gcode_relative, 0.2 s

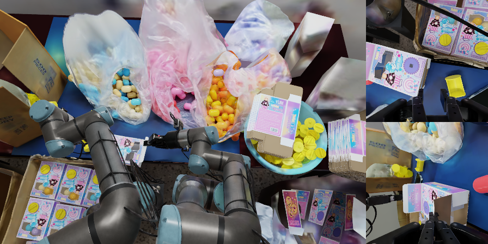R 236 161 124, 2 90 -44, -8 -44 -89, 1. L 252 401 148, 2 -19 -98, -9 98 -19, 34. Camera -103 0 1209, 38 0 -93, 0 -100 0

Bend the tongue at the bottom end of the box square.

T1 G91 G1 X0.0 Y0.0 Z0.0 A0.0 B0.0 C0.0 S1.0
T2 G91 G1 X-1.1 Y-4.2 Z1.6 A0.7 B-1.0 C-2.0 S34.1
